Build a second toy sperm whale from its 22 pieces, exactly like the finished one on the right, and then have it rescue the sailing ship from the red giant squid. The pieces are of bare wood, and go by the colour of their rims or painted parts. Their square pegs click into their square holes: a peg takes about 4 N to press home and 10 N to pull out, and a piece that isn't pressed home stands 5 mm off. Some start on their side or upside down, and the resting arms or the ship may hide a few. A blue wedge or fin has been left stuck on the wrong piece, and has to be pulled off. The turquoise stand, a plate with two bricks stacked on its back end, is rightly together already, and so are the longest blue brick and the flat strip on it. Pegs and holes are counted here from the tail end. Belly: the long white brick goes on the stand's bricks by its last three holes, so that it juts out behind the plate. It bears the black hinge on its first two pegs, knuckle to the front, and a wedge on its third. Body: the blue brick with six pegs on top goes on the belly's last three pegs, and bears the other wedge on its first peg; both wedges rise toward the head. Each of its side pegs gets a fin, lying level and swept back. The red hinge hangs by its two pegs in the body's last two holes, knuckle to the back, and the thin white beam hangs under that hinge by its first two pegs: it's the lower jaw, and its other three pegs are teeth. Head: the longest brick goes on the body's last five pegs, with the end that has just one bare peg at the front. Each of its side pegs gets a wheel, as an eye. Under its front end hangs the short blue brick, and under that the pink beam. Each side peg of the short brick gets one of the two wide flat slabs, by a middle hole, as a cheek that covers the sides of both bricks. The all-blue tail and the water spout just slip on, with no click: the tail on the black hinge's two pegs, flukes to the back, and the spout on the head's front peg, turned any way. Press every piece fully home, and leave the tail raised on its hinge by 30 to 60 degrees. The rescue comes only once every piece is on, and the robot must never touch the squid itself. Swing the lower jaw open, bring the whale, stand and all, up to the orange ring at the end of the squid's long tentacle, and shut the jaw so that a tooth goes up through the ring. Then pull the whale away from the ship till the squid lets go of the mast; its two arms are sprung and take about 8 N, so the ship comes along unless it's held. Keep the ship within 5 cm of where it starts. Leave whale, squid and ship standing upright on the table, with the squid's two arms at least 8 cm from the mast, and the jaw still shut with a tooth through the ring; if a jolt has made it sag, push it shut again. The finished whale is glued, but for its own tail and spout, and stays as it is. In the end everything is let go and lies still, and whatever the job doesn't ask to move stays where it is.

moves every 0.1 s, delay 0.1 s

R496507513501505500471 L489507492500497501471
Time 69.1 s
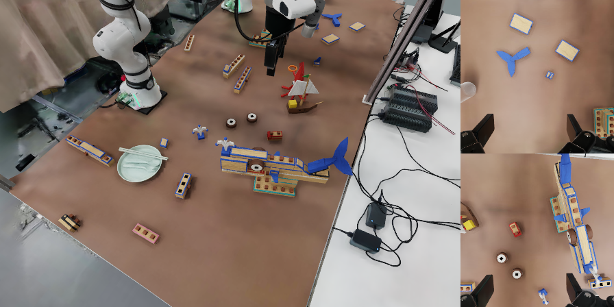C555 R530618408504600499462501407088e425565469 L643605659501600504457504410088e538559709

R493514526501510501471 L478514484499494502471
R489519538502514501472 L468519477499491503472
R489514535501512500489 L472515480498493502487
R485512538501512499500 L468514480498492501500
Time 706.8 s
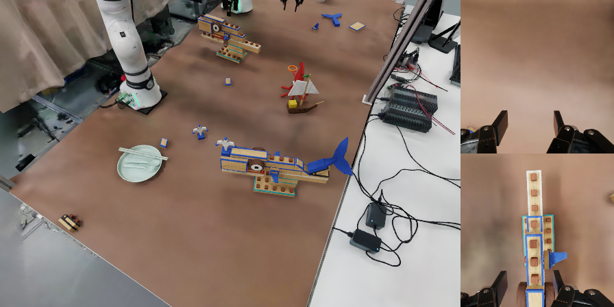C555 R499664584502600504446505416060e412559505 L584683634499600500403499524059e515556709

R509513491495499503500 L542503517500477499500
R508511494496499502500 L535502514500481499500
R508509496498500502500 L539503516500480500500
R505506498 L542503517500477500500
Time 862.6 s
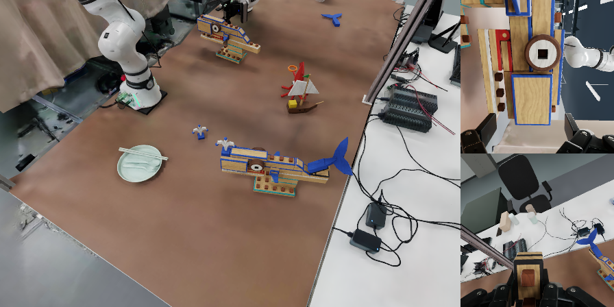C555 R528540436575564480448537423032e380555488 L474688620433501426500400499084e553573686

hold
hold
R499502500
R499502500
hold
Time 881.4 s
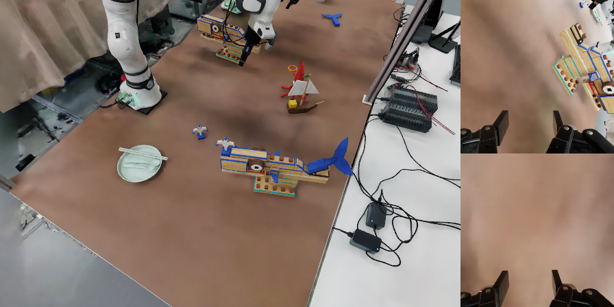C555 R507687509465594501475492403057e427564495 L578680645449566445428432486058e528556714

R471489460501493506500 L544511523501503491500
R470489457501492506500 L546511525502504490500
R467489452501490507500 L551512528502504489500
R471490460501492505500 L543511523501503491500
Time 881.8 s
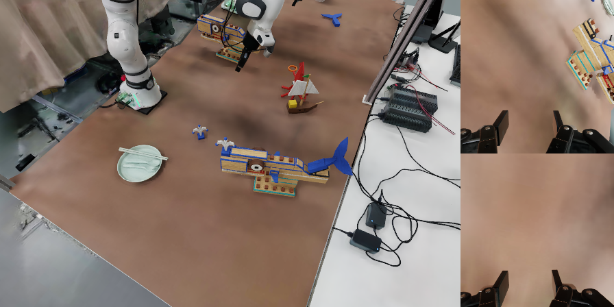C555 R503686500460592501480492402057e427563493 L586680651453571448422439486058e528556715

R471489459501492505500 L546512521501503491500
R469489457501491506500 L549513521502504490500
R467489452501490507500 L555514522502504489500
R471489461501492506500 L547513517501504492500
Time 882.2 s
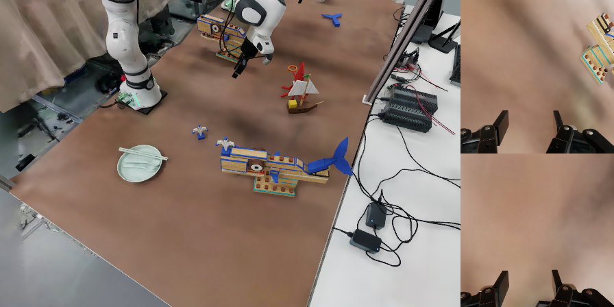C555 R498686487454589500487493401057e427563491 L597680657461577450416448486058e530556716

R471490460501492506500 L550514516501504492500
R470490459501491506500 L553515516502504491500
R468491454501490507500 L559515517503504490500
R472491462501492506500 L550514514502504492500
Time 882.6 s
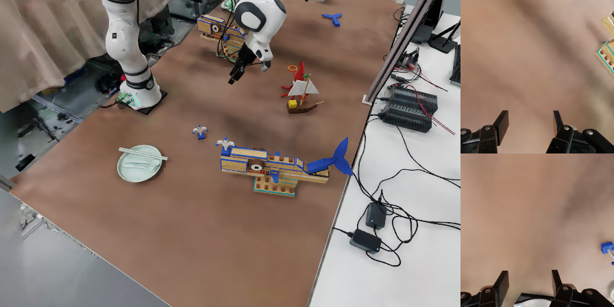C555 R494685476449586497493493400057e427563489 L608680661467582453411456486058e534557716

R472492461501492506500 L551514515502504492500
R472492459501491507500 L554515516502504491500
R470493454501490508500 L560515518502505490500
R474494463501492507500 L550515515501504492500
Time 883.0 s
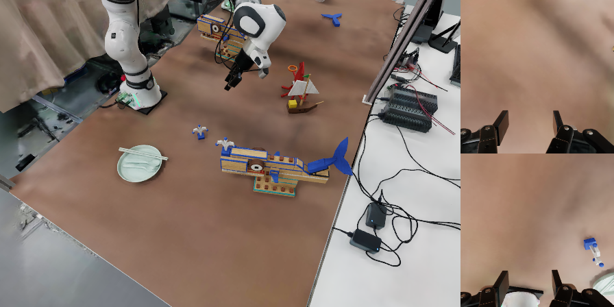C555 R489684465445583495500494400057e427563487 L620680664473585456408464487058e538558716

R474496461502492507500 L552516516502504492500
R473498459502492508500 L554517517502504491500
R471499454502491509500 L559517518503505490500
R476499462501492508500 L550516516502504492500
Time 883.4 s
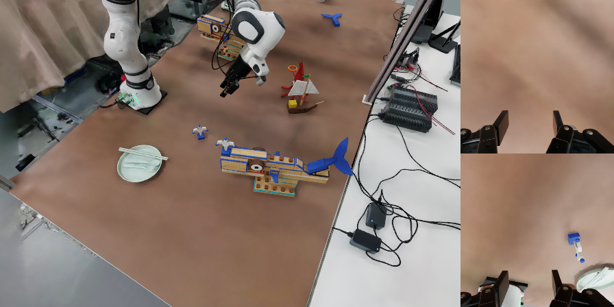C555 R485685456441581493505495400057e428564485 L630680667479588458405472488058e542560716

R477503462501492508500 L552519516502504492500
R477507462501492508500 L554523517503504491500
R476511458501491509500 L559526519503505490500
R480509465501493507500 L549525516503504492500
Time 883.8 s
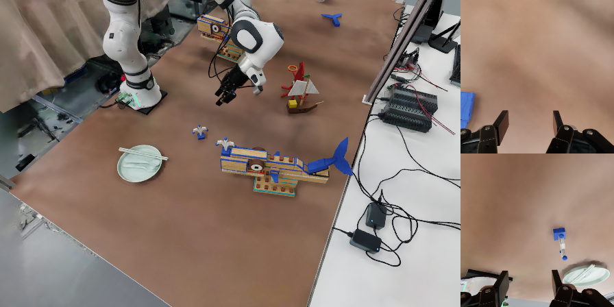C555 R480688446437577490511497401057e431565483 L641681670486591460403480489058e547562716

R481514464501493507500 L550529517502504493500
R483517462502492507500 L551534517503504492500
R483519460502492507500 L553536518503504491500
R486516465501493506500 L546534517503504493500
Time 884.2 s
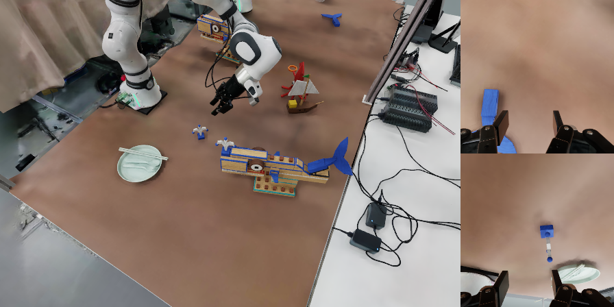C555 R475693437433573488516499401057e435568481 L652685673493592462401488490058e553564715

R490509475501495504500 L542534515502504494500
R495501484500496502500 L538532515502504494500
R497495489500496501500 L536531514502504495500
R498493491500496501500 L532530514502503495500
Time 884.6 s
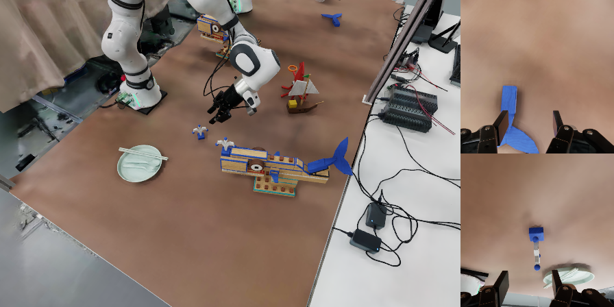C555 R473697433431571488517500402057e438571480 L660690675498593463400494492058e559568715

R497493492500496501500 L529528513502503496500
R496493492500496501500 L526526513502503496500
R496494494 L524524512502503497500
R496494496 L523524512502503497500
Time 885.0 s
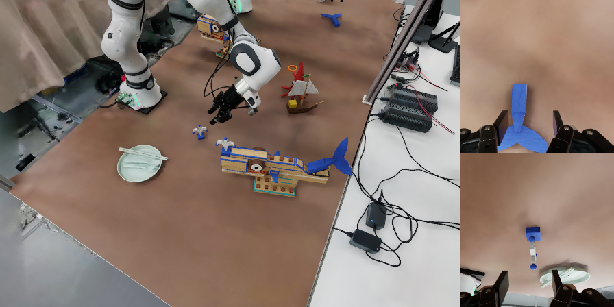C555 R473697431431571486520500402057e438571480 L663692676500593464400497493058e562570715

R497495499 L523524512502502497500
R497496501 L523524513502502497500
R498496502 L520523512502502498500
R498496503 L517522512502503498500
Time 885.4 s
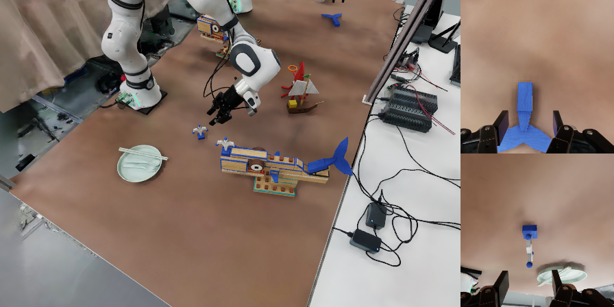C555 R473696430431571485521500402057e438571480 L666694677501594465400499493058e563571715

R497497503 L515520511502503499500
R497498503 L514519510502502499500
R497500502 L514519510
R497501502 L513519510
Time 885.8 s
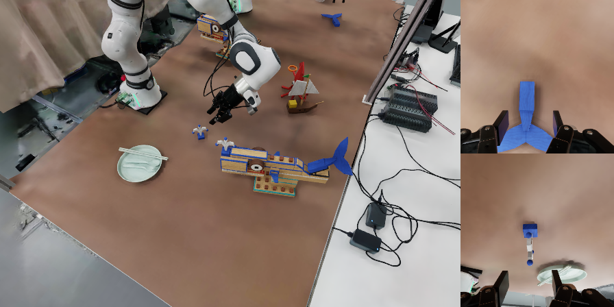C555 R473695431431571485521500402057e437570480 L667694678502594465400499493058e565572715

R498501501 L511518509
L508515506
L504510503
L502503500
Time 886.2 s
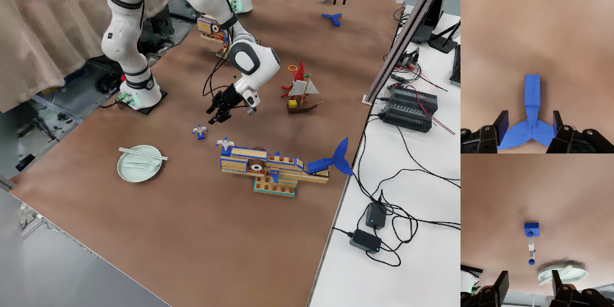C555 R472695431430570485521500402057e437570480 L670699680501594466400500494058e567574715

L499498498
L498495498
L497496498
L496496499
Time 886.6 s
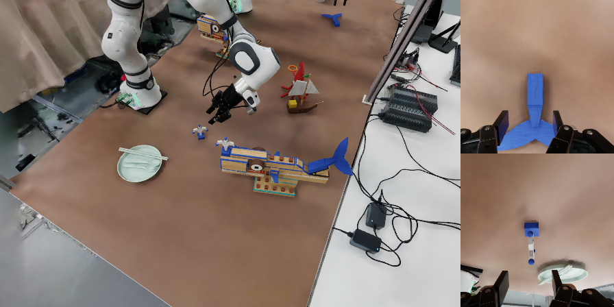C555 R473695431431570485521500402057e437570480 L671699680502594466400500495058e568575715

L495497499
L495497499
L495497499
L495498500
L495499500
L495500501
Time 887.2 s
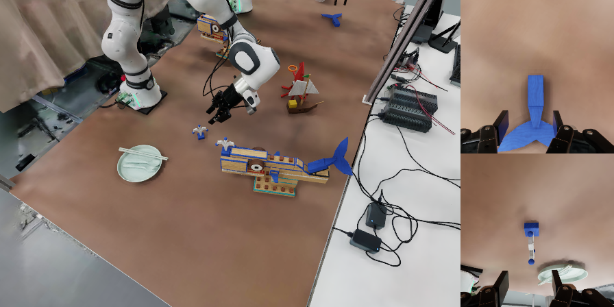C555 R473695431431570485521500402057e437570480 L671699679502594466400500495058e568575715

L496500501
L497500500
hold
hold
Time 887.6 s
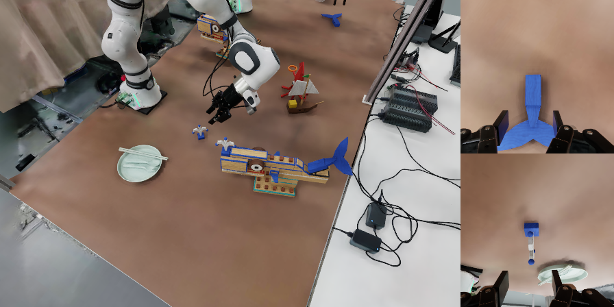C555 R473695431431571485521500402057e437570480 L670699680502594466400500495058e568574715

hold
hold
R497515500
R494530500
R491539500
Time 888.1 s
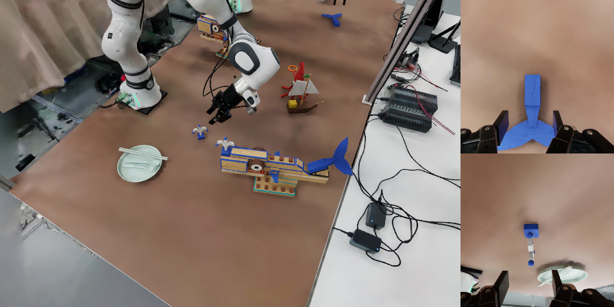C555 R473697431432571485521500402057e438570480 L669699680502594466400500495058e567574715

R487548499
R486549497
R486546496
R485539495
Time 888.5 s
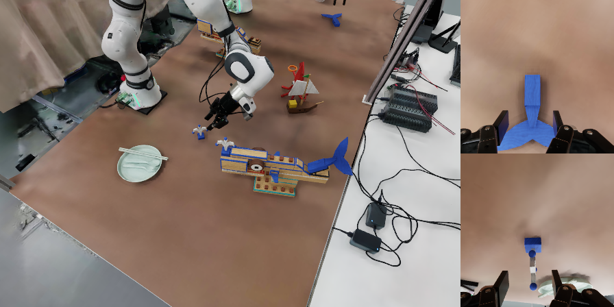C555 R468710431432571484522499402057e441573479 L669699679502594466400500495058e567574715

R485531494
R487522495
R488517495
R490515495
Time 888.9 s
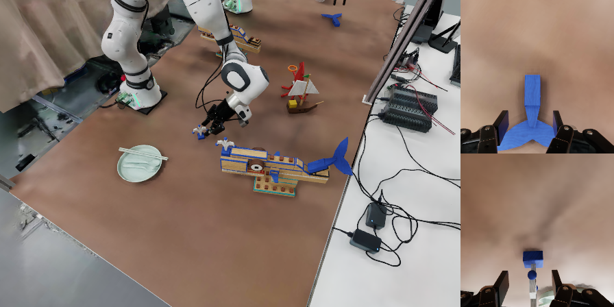C555 R465715431431571484522500402057e444575479 L669699679502594466400500495058e567574715

R491514495
R491514495
R491514495
R491515495
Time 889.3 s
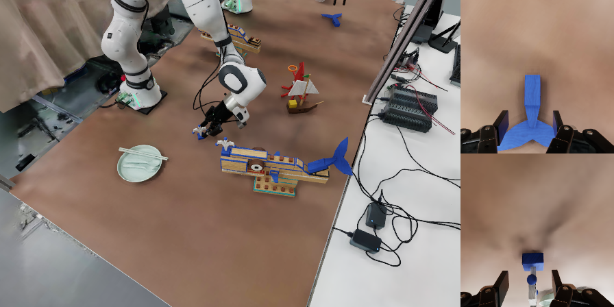C555 R463717430432571485522500402057e444576478 L669699679502594466400500495058e567574715

R492514495
R494513496
R495512496
R496510496
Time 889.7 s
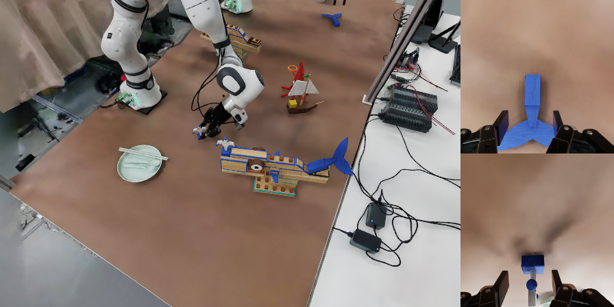C555 R461719430432571485522500402057e444576478 L669699680502594466400500495058e567574715

R497509496
R497508496
R497508496
R497508496
R498508496
R499506498
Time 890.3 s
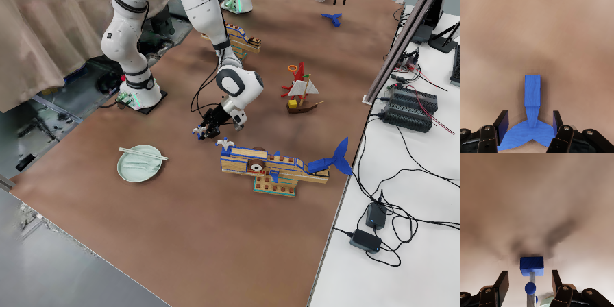C555 R460720429431571485521500402057e445577477 L669699680502594466400500495058e567574715

R502503499
R504501500
R505499500
R504498500
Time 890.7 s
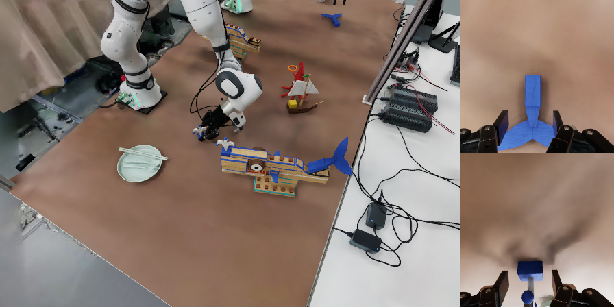C555 R461721429431571485521500402057e445577477 L670698680502594466400500495058e567574715

R502498500
hold
R498499500
R498499500
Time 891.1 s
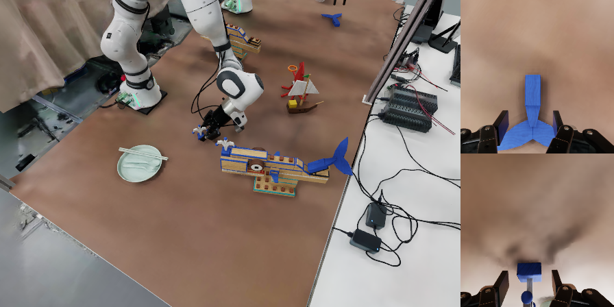C555 R461721429431571485521500402057e446577477 L670698680502594466400500495058e567574715

R498499500
hold
hold
hold
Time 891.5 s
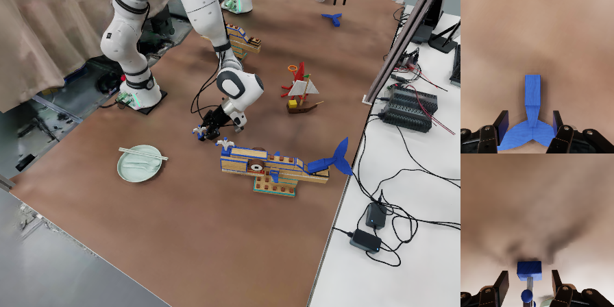C555 R461721429431571485521500402057e446578477 L670698680502594466400500495058e567574715

hold
R500500500500500500460
R500500500500500500460
R500500500500500500460
R500500500500500500461
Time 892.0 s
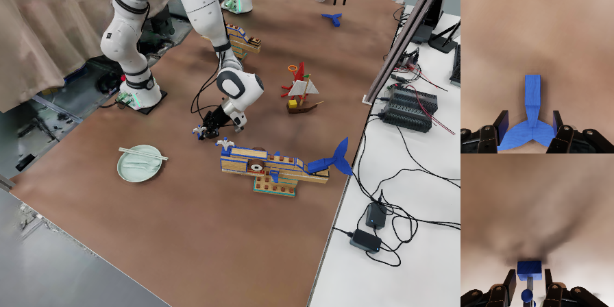C555 R461721429431571485521500402028e446578477 L670698680502594466400500495058e567574715

R500500500500500500472
R500500500500500500472
R500500500500500500472
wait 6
R502477502
R503454503500501500490
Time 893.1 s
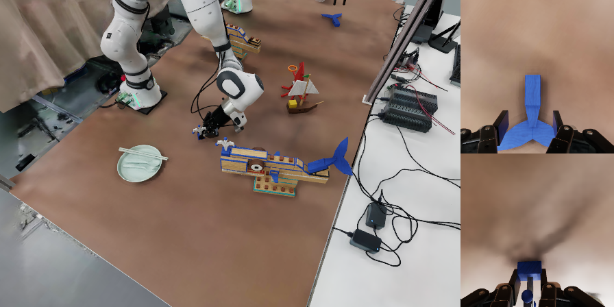C555 R461720429430570485520500402028e444576477 L670698680502594466400500495058e567574715

R514438515501503500490
R524429527501504498490
R534429540501505497490
R538435549501507496490
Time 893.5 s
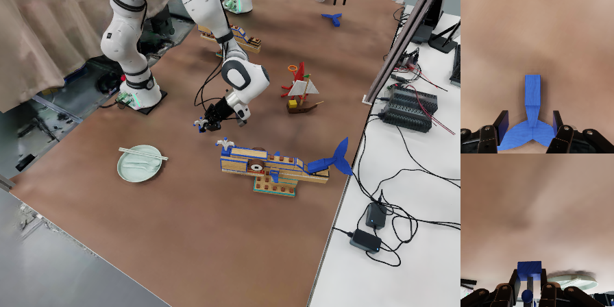C555 R467701433428569487517499401028e439572479 L670698680502594466400500495058e567574715

R539443555502508497490
R539449557502509497490
R533463555502509498490
R528474554502508498490
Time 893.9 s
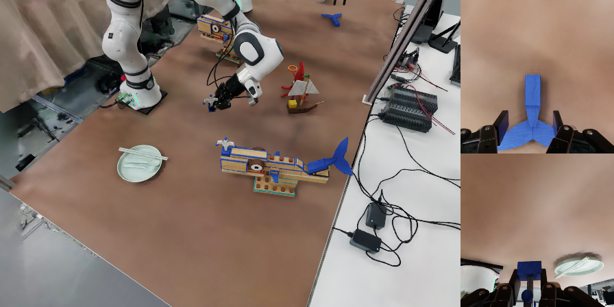C555 R478687448429569491510498401028e436569483 L670699680501594466400500495058e568574715

R523482553502508498490
R515490540503506498490
R513494541503506499490
R512497545503507499490
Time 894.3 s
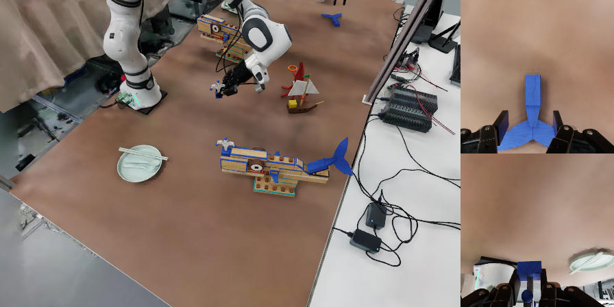C555 R483683457429570494506498400028e436569485 L670699680501594466400500495058e568574715

R513499552502508499490
R511500543502506499490
R510500544502506499490
R509501547502507500490
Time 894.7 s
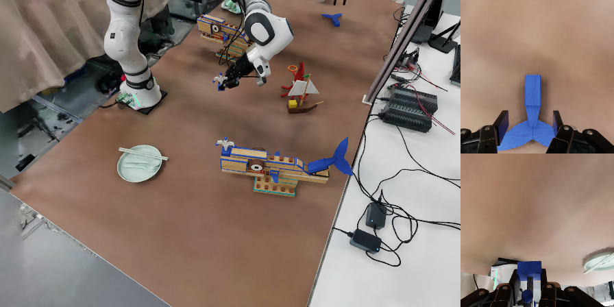C555 R485683470429570498500498400028e437569488 L670699680501594466400500495058e568574715

R510501553502508500490
R508500543502506500490
R507500545502506500490
R505499548503507500490
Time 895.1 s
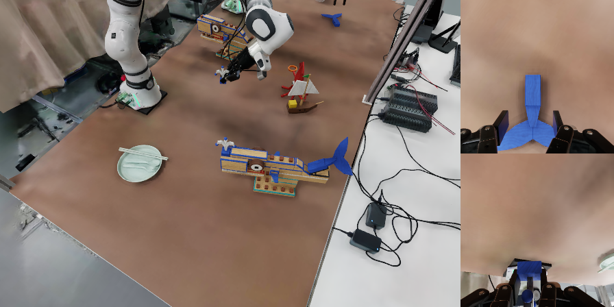C555 R486683482429570502495498400028e437569490 L670699680501594466400500495058e568574715

R505499553503508499490
R504499543502506499490
R502498545502506499490
R500497548502507499490
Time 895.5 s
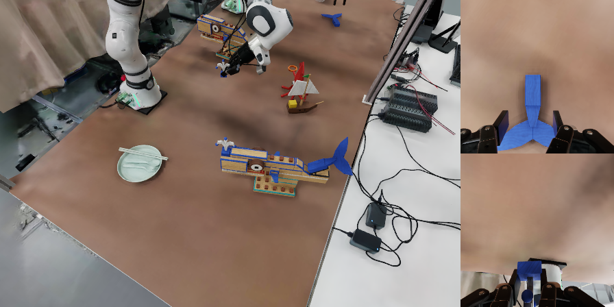C555 R487683492429570505491497400028e437569492 L670699680501594466400500495058e568574715

R498496554503508499490
R498496544502506499490
R496494545502506499490
R494493548502507499490
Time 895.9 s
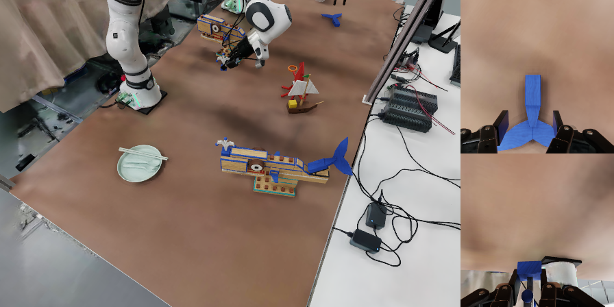C555 R486683504429570508487497401028e437569494 L670699680501594466400500495058e568574715

R492491553503508498490
R492491543502507498490
R491489544502507498490
R490487546502507497490
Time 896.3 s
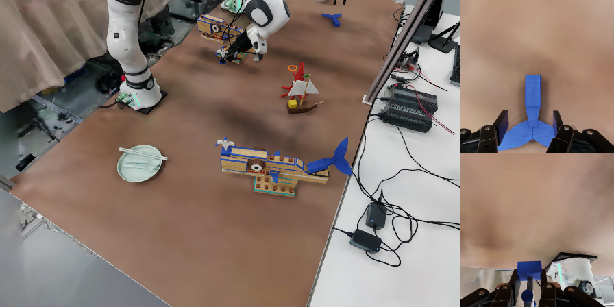C555 R485682515429569511482497402028e436569496 L670699680501594466400500495058e568574715

R489486552503508497490
R489488542503507497490
R488487543502507497490
R488486545502507497490
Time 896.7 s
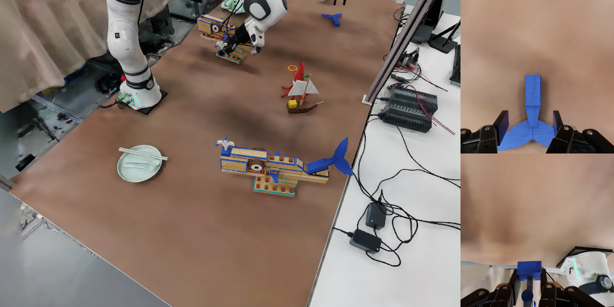C555 R484679528429569515477497403028e434568499 L670699680501594466400500495058e568574715

R488485551502508497490
R489488542502507497490
R488488543502507497490
R487487544503508497490
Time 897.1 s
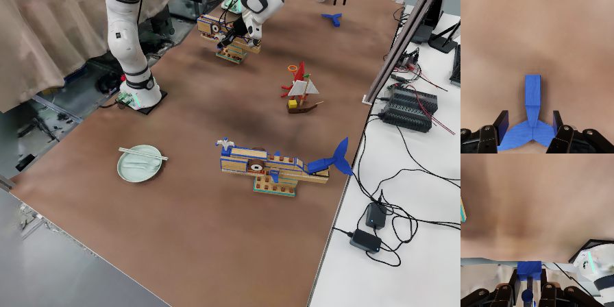C555 R482676538430569517473496404028e432567500 L670699680501594466400500495058e568574715

R486486549503508497490
R488488540502507497490
R487487541502507497490
R486487544502507497490
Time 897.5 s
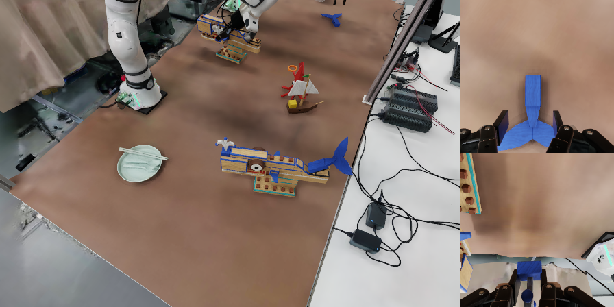C555 R480674550431570520469497405028e430566502 L670699679501594466400500494058e568574715

R485486549503508497490
R486488540502507497490
R485487540502507497490
R483487542502507498490
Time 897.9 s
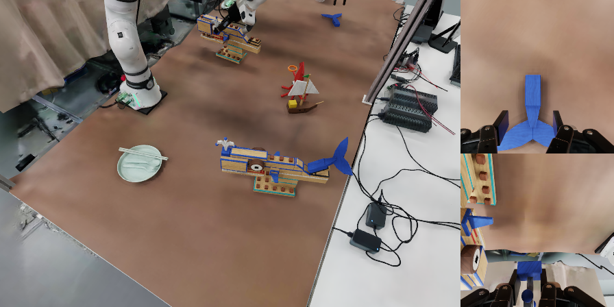C555 R477671561432570522466497406028e428565504 L670699679501594466400500494058e568574715

R482486547503508498490
R484488538502507498490
R483488539502507498490
R481487540502507498490
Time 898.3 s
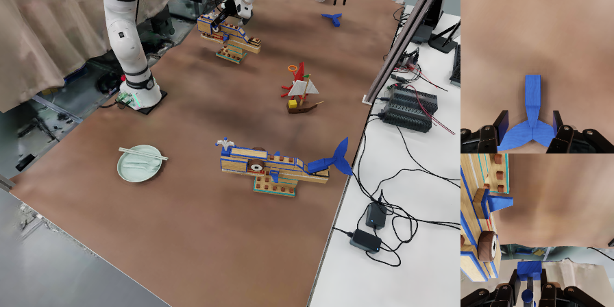C555 R473669573433570525462497408028e426565506 L670699679501594466400500494058e568574715

R479486545503508498490
R482488536502507498490
R481488537502507498490
R480487539502508498490
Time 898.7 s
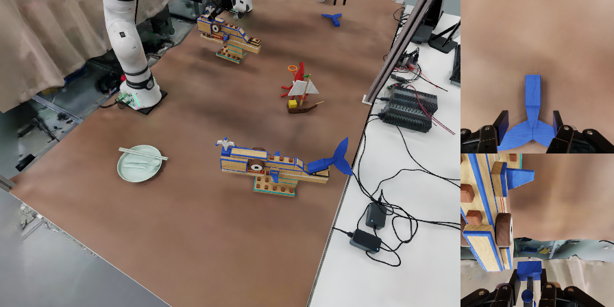C555 R468666584434570527459497409028e424564507 L670699679501594466400500494058e568574715

R478486544503508498490
R481488535502507498490
R479488535502507498490
R479488535502507498490
